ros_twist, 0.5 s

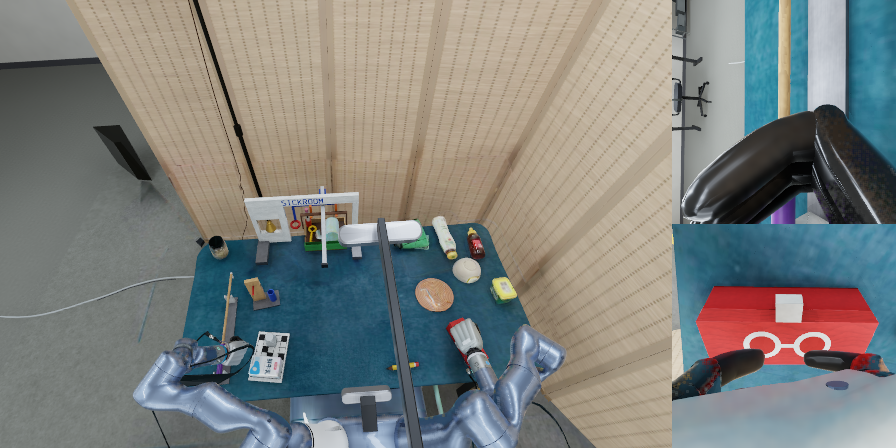R 290 -383 99, 12 -30 -95, 95 32 2, 29, tips -6 95 117, -23 117 144, -25 79 89, -39 79 74, -58 82 68. L 327 500 58, 30 74 -61, 3 -64 -76, 17, tips 2 98 117, 24 113 142, 24 77 86, 39 75 74, 56 75 66. Camera -57 62 1249, 62 -1 -79, -5 -100 -3

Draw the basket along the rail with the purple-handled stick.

right_twist: {linear: {x: 0.000, y: 0.000, z: 0.000}, angular: {x: 0.00, y: 0.00, z: 0.00}}
right_gripper: {position: 0.036}
right_thumb: {thumb_x: 0.000, thumb_y: 0.000, thumb_z: 0.000}
right_index: {index_x: 0.000, index_y: 0.000, index_z: 0.000}
right_middle: {middle_x: 0.000, middle_y: 0.000, middle_z: 0.000}
right_ring: {ring_x: 0.000, ring_y: 0.000, ring_z: 0.000}
right_little: {little_x: 0.000, little_y: 0.000, little_z: 0.000}
left_twist: {linear: {x: 0.061, y: -0.076, z: 0.154}, angular: {x: 0.00, y: 0.01, z: -0.01}}
left_gripper: {position: 0.000}
left_thumb: {thumb_x: 0.000, thumb_y: 0.000, thumb_z: 0.000}
left_index: {index_x: 0.000, index_y: 0.000, index_z: 0.000}
left_middle: {middle_x: 0.000, middle_y: 0.000, middle_z: 0.000}
left_ring: {ring_x: 0.000, ring_y: 0.000, ring_z: 0.000}
left_little: {little_x: 0.000, little_y: 0.000, little_z: 0.000}
